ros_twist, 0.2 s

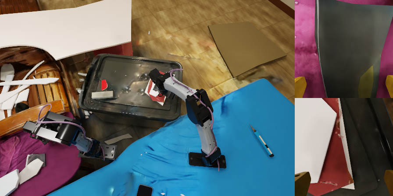R 403 -61 92, 33 -20 -92, -42 -90 4, 87. L 82 577 51, 23 24 -95, 67 -75 -3, 93. Camera -141 21 1029, 46 3 -89, 8 -100 1

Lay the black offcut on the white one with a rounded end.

right_twist: {linear: {x: -0.097, y: -0.242, z: 0.041}, angular: {x: -0.04, y: 0.08, z: 0.28}}
right_gripper: {position: 0.088}
left_twist: {linear: {x: 0.001, y: 0.000, z: -0.002}, angular: {x: 0.01, y: -0.01, z: 0.00}}
left_gripper: {position: 0.094}
